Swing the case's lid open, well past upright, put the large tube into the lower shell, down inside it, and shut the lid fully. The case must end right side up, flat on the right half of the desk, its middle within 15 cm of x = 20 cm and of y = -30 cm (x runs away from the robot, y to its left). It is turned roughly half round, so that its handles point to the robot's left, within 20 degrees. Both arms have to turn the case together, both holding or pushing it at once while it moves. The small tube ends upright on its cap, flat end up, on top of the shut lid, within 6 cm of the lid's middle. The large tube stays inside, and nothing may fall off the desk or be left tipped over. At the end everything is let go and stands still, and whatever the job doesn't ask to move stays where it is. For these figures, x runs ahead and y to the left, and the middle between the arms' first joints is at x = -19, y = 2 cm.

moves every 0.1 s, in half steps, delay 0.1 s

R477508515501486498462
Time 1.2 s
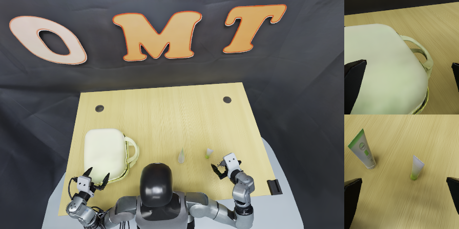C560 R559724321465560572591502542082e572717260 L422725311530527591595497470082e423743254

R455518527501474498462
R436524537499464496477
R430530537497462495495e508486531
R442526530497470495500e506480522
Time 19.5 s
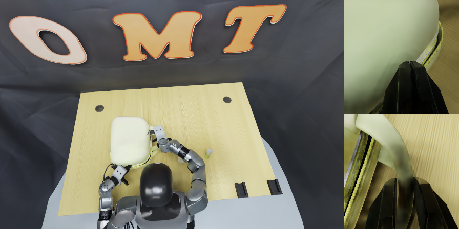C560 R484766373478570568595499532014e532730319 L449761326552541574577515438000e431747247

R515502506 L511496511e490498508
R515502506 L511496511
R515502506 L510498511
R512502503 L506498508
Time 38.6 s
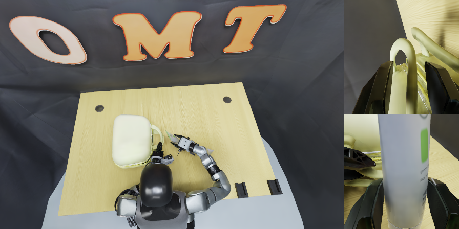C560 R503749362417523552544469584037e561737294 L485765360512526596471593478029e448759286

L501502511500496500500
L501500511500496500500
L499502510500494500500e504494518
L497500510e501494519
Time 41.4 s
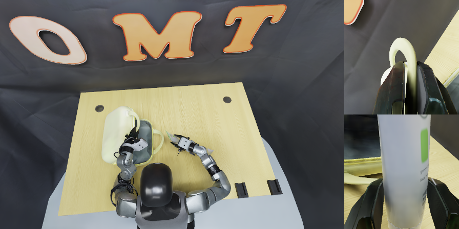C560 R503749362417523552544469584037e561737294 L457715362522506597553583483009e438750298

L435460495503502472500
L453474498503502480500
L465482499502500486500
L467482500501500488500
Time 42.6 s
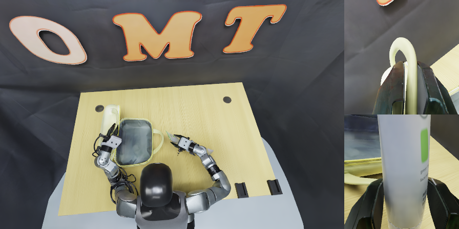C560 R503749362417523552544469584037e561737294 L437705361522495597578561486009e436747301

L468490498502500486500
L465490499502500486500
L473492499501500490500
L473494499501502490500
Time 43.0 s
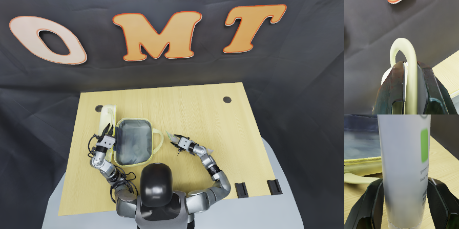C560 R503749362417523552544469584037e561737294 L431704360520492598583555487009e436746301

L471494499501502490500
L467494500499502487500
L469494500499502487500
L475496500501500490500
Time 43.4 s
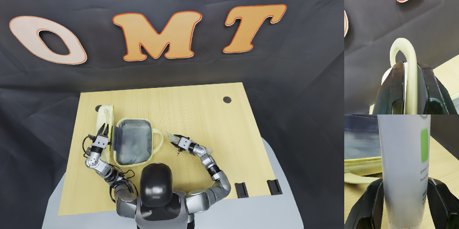C560 R503749362417523552544469584037e561737294 L425703360520490598587548488009e435745302

L475498500501500490500
L473498499501502490500
L471496501499502487500e481490493
L471496501499502487500e479490492
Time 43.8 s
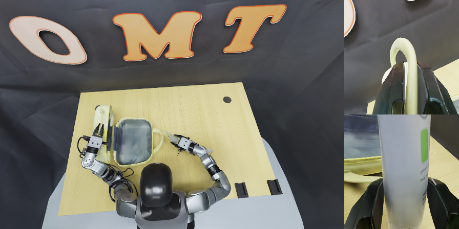C560 R503749362417523552544469584037e561737294 L420702360518488598590541489009e434744302

L477498500501502490500
L475500500501504490500
L473502499499504489500
L471502499499504487500
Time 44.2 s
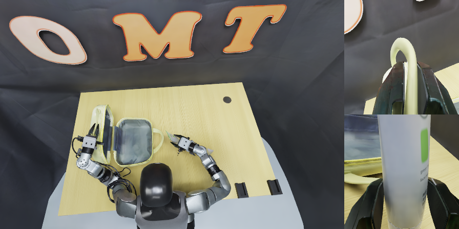C560 R503749362417523552544469584037e561737294 L415702359516486598593534489009e431742301

L471502499499502487500
L477500500500502492500
L477500500500502492500
L475502500501502490500
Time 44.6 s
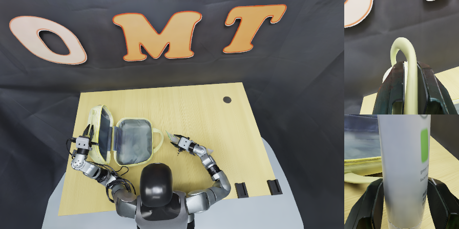C560 R503749362417523552544469584037e561737294 L408703359514485598596526490009e430741301

L473504499499504487500
L473504499499504487500
L479502501498502491500
L479504501500502492500
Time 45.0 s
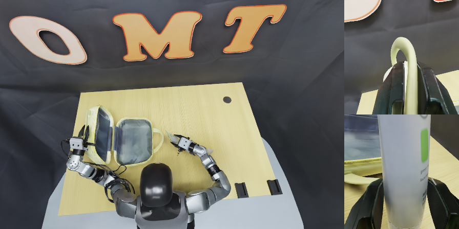C560 R503749362417523552544469584037e561737294 L403704359512484598598518491009e428740301

L477504500501504490500e483492487
L473506499499504487500e481490487
L475504500499504487500
L482502499500504492500
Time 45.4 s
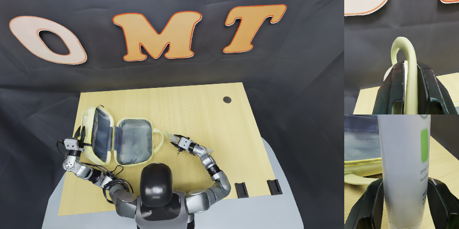C560 R503749362417523552544469584037e561737294 L398705358511483598599511491009e426738299

L479504501500502492500
L477504500501502490500
L475506500501502488500
L473506499501502488500
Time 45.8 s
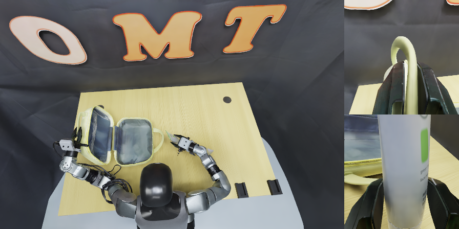C560 R503749362417523552544469584037e561737294 L393707358509482598600503491009e425737299

L480504499500502492500
L482504499502502492500
L482504499502502492500
L482504499503502490500
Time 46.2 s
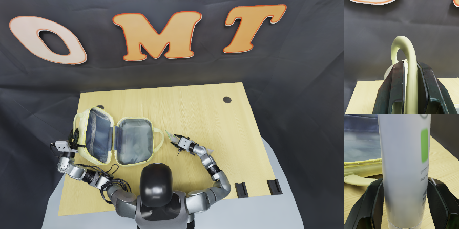C560 R503749362417523552544469584037e561737294 L388709358507482598600496492009e423735298

L484502500502502492500
L486502498502502492500
L486500498502502494500
L490496499
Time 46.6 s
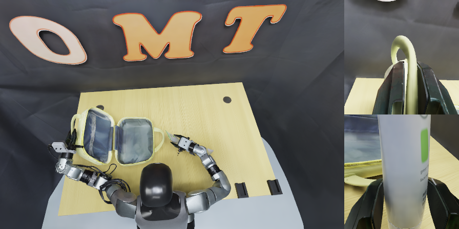C560 R503749362417523552544469584037e561737294 L385711358506481598599489492009e422734298

L492496498502502499500
L492494498502502499500
L490494497503502497500
L492494498
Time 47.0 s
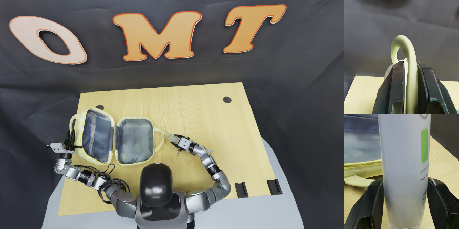C560 R503749362417523552544469584037e561737294 L382713358505481598599485492009e421733297

L494494498502500499500
L494492498
L494492498502500499500
L492492498
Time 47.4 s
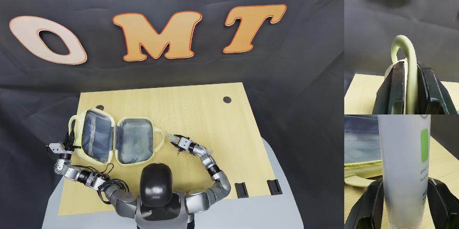C560 R503749362417523552544469584037e561737294 L381714358505481598598483492009e420732297

L493492496502500499500
L493490496
L493490496
L493490496504500501500
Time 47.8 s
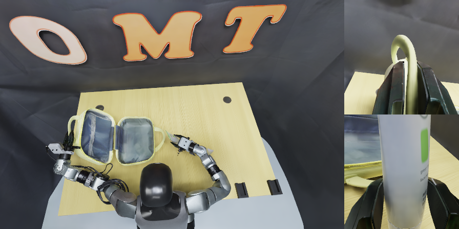C560 R503749362417523552544469584037e561737294 L380715358504482598598480492009e420731297

L493488496
L493488496504500499500
L492488498
L495486497
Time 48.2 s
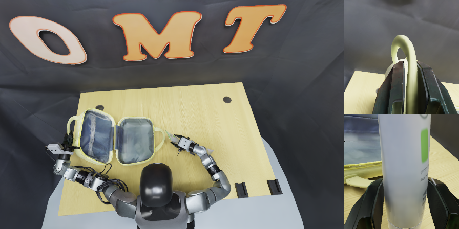C560 R503749362417523552544469584037e561737294 L379716358503482598597478493009e419730296

L497486497
L497484495
L497484495
L499482496
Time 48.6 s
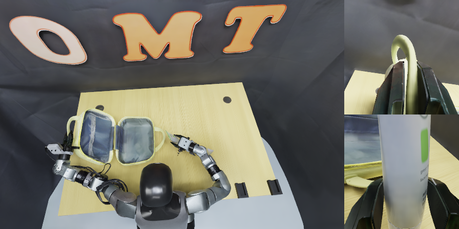C560 R503749362417523552544469584037e561737294 L378716358503481598597477492009e419730296

L499482496
L499484496
L499486498
L499488498
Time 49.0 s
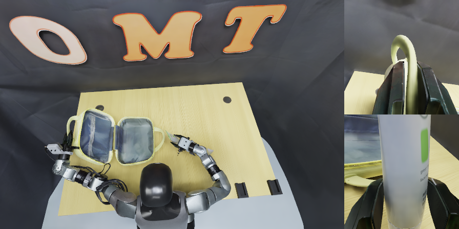C560 R503749362417523552544469584037e561737294 L378716358504481598597478492009e419730296

L499492498
L499494498
L499496498
hold
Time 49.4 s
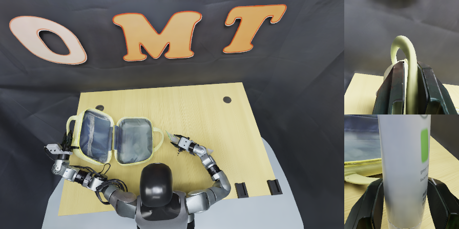C560 R503749362417523552544469584037e561737295 L378715358504480598597479492009e419729296

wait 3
R479496501505492489490
R458490501510484478490
R440490499515478467490
R439496496516478465490
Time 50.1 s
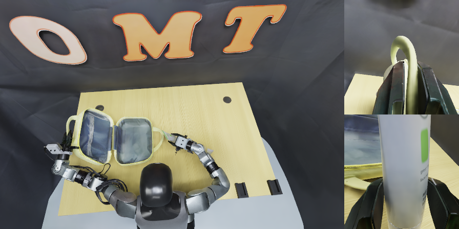C560 R498747362416526548537462585037e560735299 L378714357504480598597479492009e419729296

R438502494514480462490
R438504494514480462490
R436504493515478460490
R436508493515480460490
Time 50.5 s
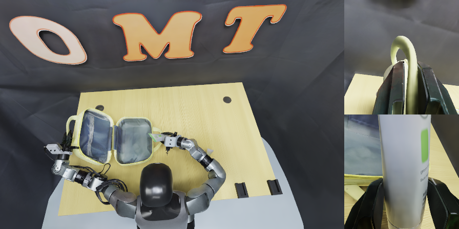C560 R486744362416539539514448584037e555731308 L378714357504480598597479492009e419729296

R436514493515482460490
R439518496513484460490
R436520498515486460490
R436520500515486458490
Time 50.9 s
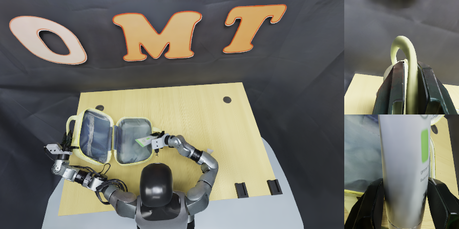C560 R472744359421554531489439579037e545725317 L378714357504480598597479492009e419729296

R438522498517488459490
R440520501517490459490
R444532502513494460490
R445540506511498459490
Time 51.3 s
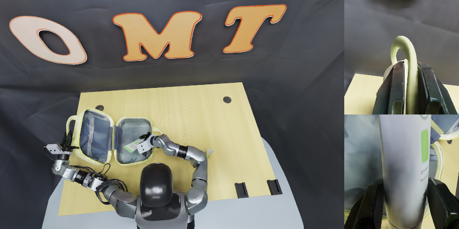C560 R458746356432568528466437570037e531719323 L378714357504480598597479492009e419729296

R472532511507502473490
R493546519502510484490
R501562519496516491490
R496576515496518493490
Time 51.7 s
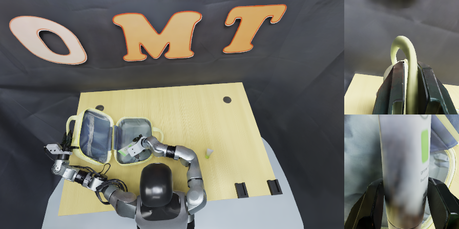C560 R451754355442577528456442569037e520717323 L378714357504480598597479492009e419729296

R500550516500514494490
R504546518500512494490
R498548516499512496490
R497540510499508496490
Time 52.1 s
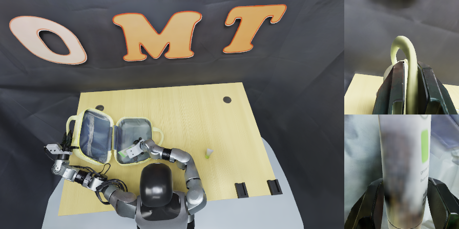C560 R450764355447580528460446574037e515721321 L378714357504480598597479492009e419729296

R501536513501510496490
R503534513501508496490
R500538508499508496490
R503524511501506496490
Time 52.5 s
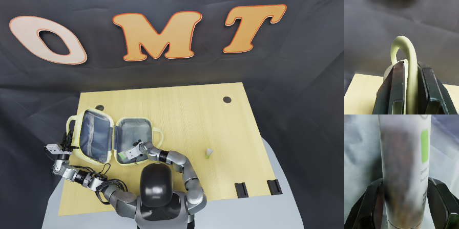C560 R449771355449581529462449577037e511724319 L378714357504480598597479492009e419729296

R504520509501506496490
R502518509501504496490
R500520506
R502518507501504496490
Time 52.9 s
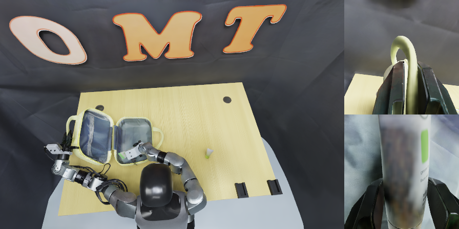C560 R448774356450582529464450578037e509725317 L378714357504480598597479492009e419729296

R504518507501504496490
R503516505
R505516505503504497490
R503514505
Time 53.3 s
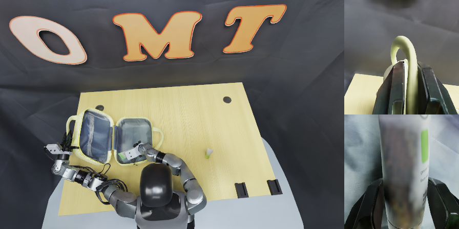C560 R448777356451582529465451579037e507726316 L378714357504480598597479492009e419729296

R503510505
R505506505
R505502505
R505502503
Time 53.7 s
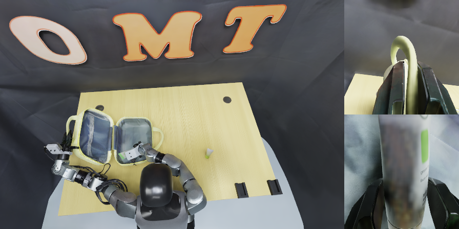C560 R448778356451582530466450580037e506726315 L378714357504480598597479492009e419729296

R503502503
R503502503
R503502503
R503500503
hold
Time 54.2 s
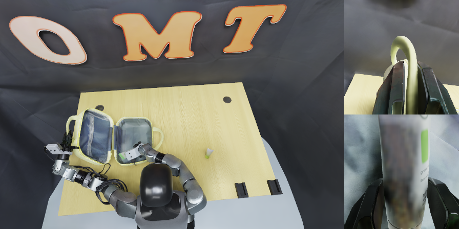C560 R448779356452582530465450579037e506727315 L378714357504480598597479492009e419729296

hold
hold
R499498502500500500529 L510494503499502504500
R499500502500500500529 L520488503497502510500
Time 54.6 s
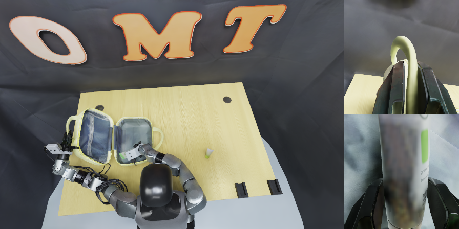C560 R449779356452582531465450579041e506726315 L378714357504480598598479492009e419730296

R499500502500500500520 L529482501498502514500
L531480502498502516500
L529480501498502514500
L531482502498504514500
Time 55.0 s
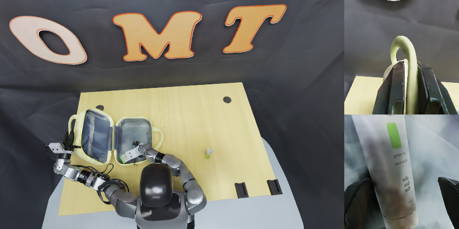C560 R449778357452582531465450579064e506726315 L382712358505481598599486492009e420732297

L531482502498504514500
L523486500499504512500
L525486500499504512500
L527486501499504512500
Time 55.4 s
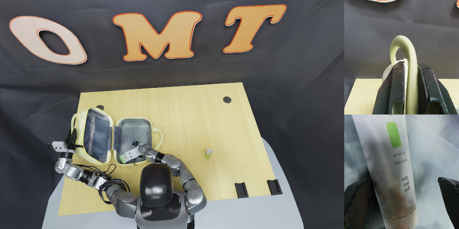C560 R448778357452582531465450579065e506726315 L386709358507482598599492491009e422734298

R502488499499500504500 L534484503500504515500
R505478497498500506500 L536486503500504516500
R502470492497500510500 L536486503500504516500
R499472487497500512500 L536486503500502516500
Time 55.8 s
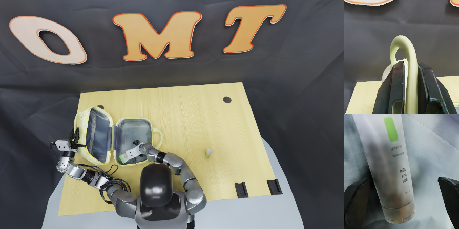C560 R449776357451581532466449579065e508726317 L391707358510483598600500490009e423735298

R498480491497500510500 L526490503499502512500
R501480490496500509500 L526492503499502512500e500508494
R506476491495502511500 L531492502499502512500
R510472492496504515500 L539488502500506515500
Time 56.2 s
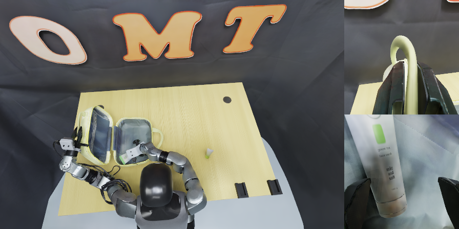C560 R450772357447579531469448579065e512725319 L395706358510485598599507491009e424737298

R507470489496502515500 L540488504500506515500
R503472488496502514500 L534492503501504513500
R507474489496502515500 L534492503501504513500
R513476489493504519500 L532494502499502512500
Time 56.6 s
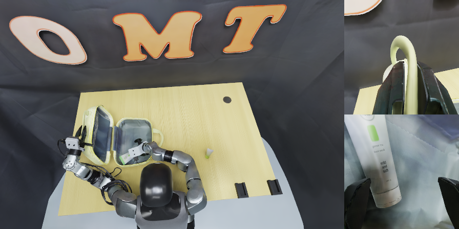C560 R452767356441575531474447581065e518725320 L401704358513486598598516489009e425738298

R517472490492506521500 L536494503498502514500
R515468490494506521500 L536494503500502515500
R511474490495504517500 L530494504501502511500
R515478491495504517500 L528496503501500511500
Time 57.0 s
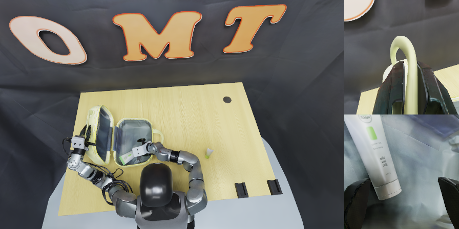C560 R455764355435570531483447583065e525727320 L406703359515487598596523488009e426740298

R521480491495506519500 L531496502499500512500
R527480493495508519500 L534496503498502514500
R523476492494508521500 L534496503500502515500
R517478492495506517500 L528496503501500511500
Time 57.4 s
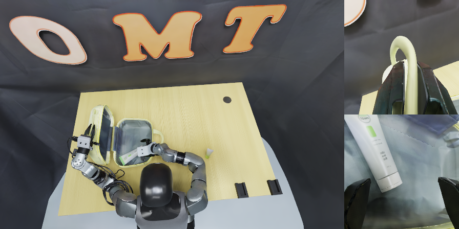C560 R460762354430564532491449585065e532730319 L412702359517489598594531487009e427741298

R519482493495506517500 L526498503501500511500
R523484492495508517500 L528498503501500511500
R529484493495510519500 L531500502501500513500
R527480491495508519500 L532500502501500513500
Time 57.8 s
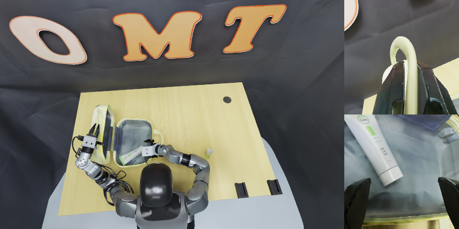C560 R464760352427559533500451587065e538732317 L417702359519490598592538486009e428742298

R522482494496506515500 L526500503499498510500
R520484493496506515500 L526502503499500510500
R523488492498508516500 L528502503501500513500
R529490491498510516500 L532502502503500513500
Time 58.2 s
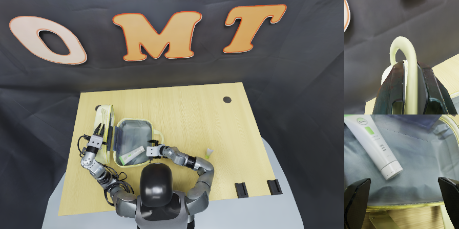C560 R469759351424554535508454588065e543734313 L423702360521492598588544485009e428743298

R529486491498510516500 L532502502501498513500
R522486494498508514500 L524502502501498511500
R523490492499508512500 L522504504499498510500
R525494492499508512500 L524504504501498511500
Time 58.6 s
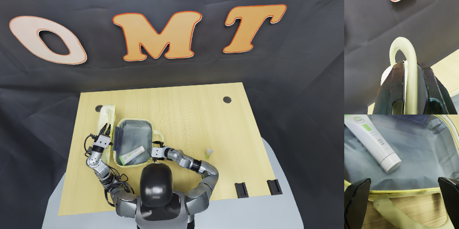C560 R474759350423550539517457588065e549736309 L429703360522494597584552484009e429744297

R529496491499510512500 L528504503501498513500
R529496491501510513500 L528504503501498513500
R523494492501508513500 L522504504501498511500
R523494492501508511500 L522504504501498511500
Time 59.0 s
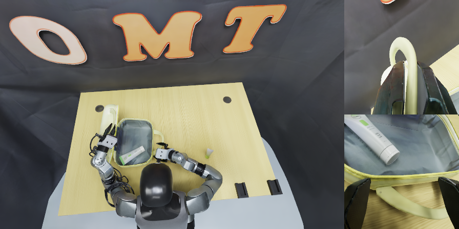C560 R480760349423546544525459588065e553738304 L435704360523496597580558484009e430744297

R525496490499508510500 L524506504501498511500
R530500489499510510500 L526506503501498513500
R530498489499510512500 L526506503501498513500
R523496492499508510500 L520506503501498511500
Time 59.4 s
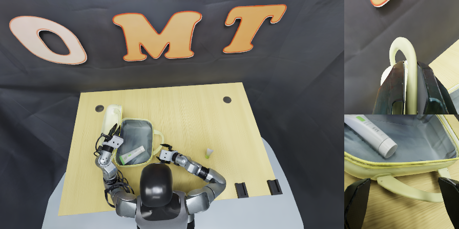C560 R485761348423542548533461586065e557739299 L440706361524498597575564483009e430745297

R525496492501508511500 L520506503501498511500
R527500491500508508500 L520506503501498513500
R530502489500510508500 L522508502501498513500
R528500489499510510500 L522508502503496513500
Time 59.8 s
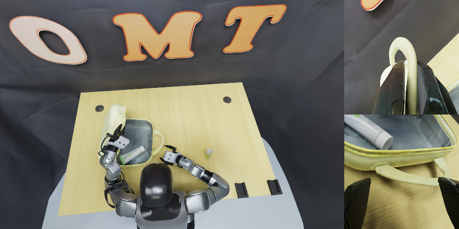C560 R490762347425539553540463584065e560739294 L445708361525500597570569482009e430745296

R523500490500510508500 L518506503501496511500
R523500490500510508500 L518508503501496511500
R526502488500510508500 L517508505501496513500
R530504487500510508500 L520510503503496513500
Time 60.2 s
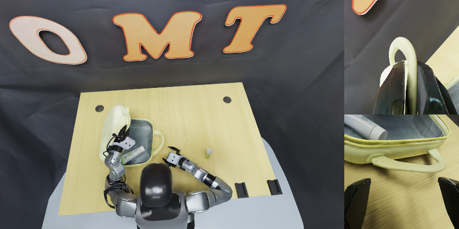C560 R495763346427536558547465581065e563739289 L450711361525503597564575481009e430745296

R530502487500512508500 L520510503503494513500
R525500490500510506500 L514506504501494511500
R523502490498510506500 L514508504501494511500
R526502488498510506500 L514510504501494511500
